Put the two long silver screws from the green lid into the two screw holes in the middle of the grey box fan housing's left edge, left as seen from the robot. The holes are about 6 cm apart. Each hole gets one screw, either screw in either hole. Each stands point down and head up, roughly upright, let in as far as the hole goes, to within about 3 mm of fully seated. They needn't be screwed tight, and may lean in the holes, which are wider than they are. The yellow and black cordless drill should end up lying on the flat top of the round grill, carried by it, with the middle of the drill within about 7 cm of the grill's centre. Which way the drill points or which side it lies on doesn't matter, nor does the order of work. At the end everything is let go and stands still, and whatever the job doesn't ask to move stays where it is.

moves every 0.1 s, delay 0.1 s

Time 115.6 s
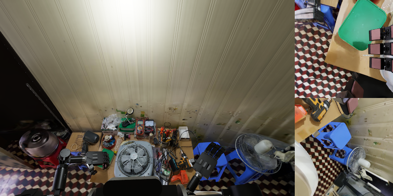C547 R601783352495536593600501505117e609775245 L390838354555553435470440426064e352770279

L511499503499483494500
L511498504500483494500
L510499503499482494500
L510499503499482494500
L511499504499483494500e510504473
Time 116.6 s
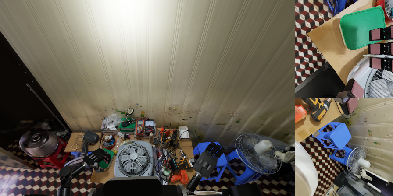C547 R601783352495536593600501505117e609775245 L401837360594533489511442419064e371775251

L514503503504484494500
L514504502505485494500
L511503500503490496500
L511504500503491496500
L512505502505488495500e522496488
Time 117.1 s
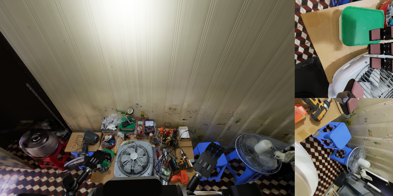C547 R601783352495536593600501505117e609775245 L406838362596527512525448419064e384774244

L511504501503490495500
L511504501503490496500
L512505502504488496500
L512505501503489495500
L511503502503490495500
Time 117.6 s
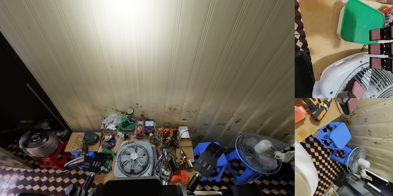C547 R601783352495536593600501505117e609775245 L411841364592519533538452421064e396771242

L510503502504491496500
L509503502503492496500
L508502502502492496500
L507503502502494498500e504499503
L507503502502496498500e499501503
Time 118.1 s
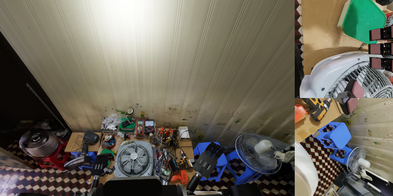C547 R601783352495536593600501505117e609775245 L416842365587512547547454425064e405769245

L506503502502497498500
L505502502501497498500
L504502502501497499500
L504502502501497499500
L504501501
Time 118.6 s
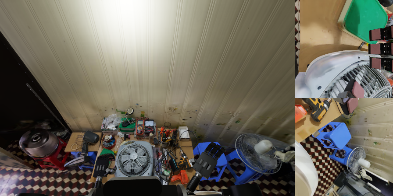C547 R601783352495536593600501505117e609775245 L418844366585509552550455426064e405769247

L503501501e495502499
L502502501e493503499
L502502501
L502501501
L502501501
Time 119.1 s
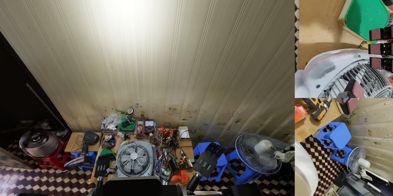C547 R601783352495536593600501505117e609775245 L419845366585509553550455426064e404769247

L502501501
L502501501
L502501501
L502501501
L502501501e494502500
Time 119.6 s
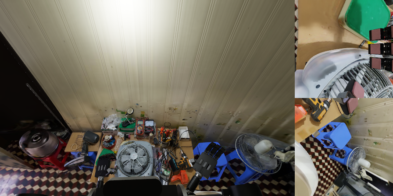C547 R601783352495536593600501505117e609775245 L420846366585509553550455426064e404769248

L501501501e494502500
L501502501
L502502501
L502501501
hold
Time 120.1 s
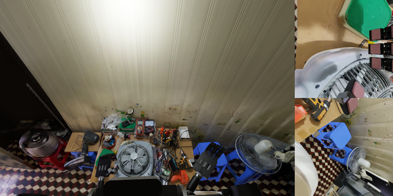C547 R601783352495536593600501505117e609775245 L421846367585508553550455426064e403770249

hold
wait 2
L501501500
L501503500
L501503501
L501503501
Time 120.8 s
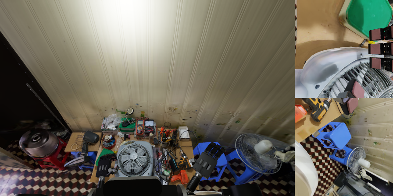C547 R601783352495536593600501505117e609775245 L422847367585508553550455426064e403770250

L501502500
L501502500
L501502500
L501502501
L501502501
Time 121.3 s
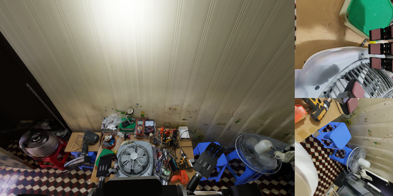C547 R601783352495536593600501505117e609775245 L422848367585508553550455426064e402770251

L500502500
L501502500
L501502501
L501502501
L501502500
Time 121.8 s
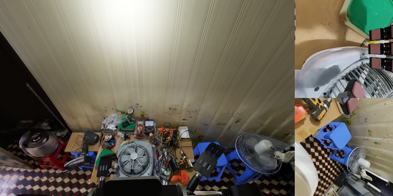C547 R601783352495536593600501505117e609775245 L423849367585508553550455426064e402771252

L501502500
hold
hold
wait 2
L500501501
L500502501
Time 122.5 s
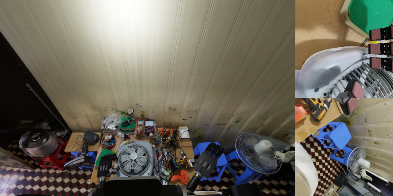C547 R601783352495536593600501505117e609775245 L423850367585508553550455426064e401771253

hold
L500502501
L500502501
L501502501
L501502501
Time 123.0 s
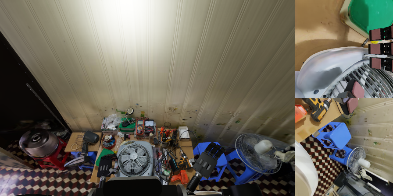C547 R601783352495536593600501505117e609775245 L423851368585508553550455426064e400771255

L500502500
L500502500
L500502500
L500502500
hold
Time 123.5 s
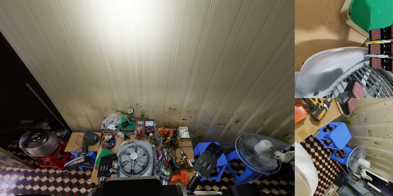C547 R601783352495536593600501505117e609775245 L423852368585508553550455426064e400771255

hold
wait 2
L501499499499500500500
L501498498497500500500
L502497496495500501500
L502496495495501502500
